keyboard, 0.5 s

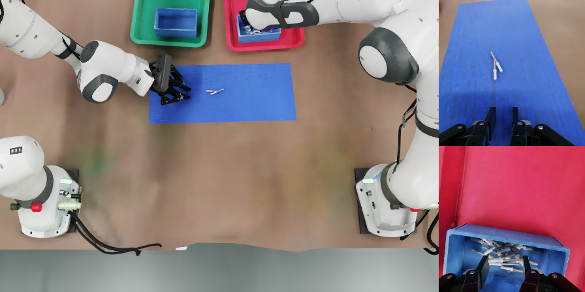R 119 1213 706, 1 100 0, 96 -1 27, 47. L -125 1240 472, 69 72 -7, -11 0 -99, 24. Camera 1257, -1 97 23, 100 1 0

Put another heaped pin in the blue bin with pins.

R> d1 w1 z15
